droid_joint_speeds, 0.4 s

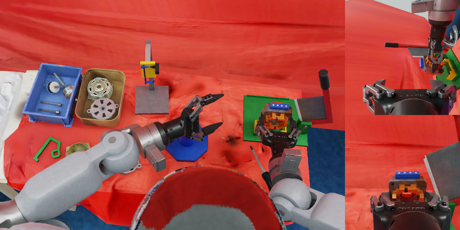R joints -33 31 -52 115 61 13 56, 521 -218 110, 95 2 -32, 1 -100 -1, 80. L joints 58 -45 11 -116 33 -5 8, 456 -54 228, 54 -84 -8, -29 -9 -95, 102. Camera -33 21 1107, 46 5 -89, 12 -99 0

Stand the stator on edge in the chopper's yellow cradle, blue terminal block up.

[-0.03, 0.03, -0.01, -0.07, -0.04, 0.07, -0.01, 0.62, 0.00, 0.00, 0.00, 0.00, 0.00, 0.00, 0.00, 0.00]
